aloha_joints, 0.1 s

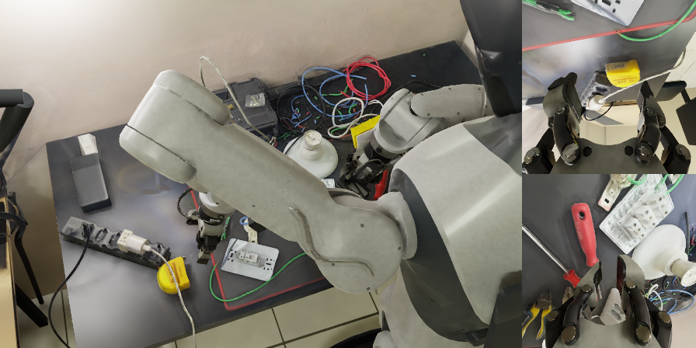R joints -22 -66 5 -111 -46 -35 71, 305 52 67, 12 33 -94, 83 49 28, 20. L joints -64 -47 100 -130 43 -21 -33, 248 424 89, 4 30 -95, -99 16 1, 76. Camera -300 470 1119, 54 -18 -82, -32 -95 0
[-1.125, -0.819, 1.749, -2.266, 0.759, -0.366, -0.579, 0.63, -0.381, -1.145, 0.092, -1.936, -0.796, -0.605, 1.245, 0.17]

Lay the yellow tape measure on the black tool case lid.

[-1.143, -0.791, 1.817, -2.248, 0.742, -0.343, -0.578, 0.65, -0.342, -1.191, 0.096, -1.905, -0.690, -0.628, 1.303, 0.19]
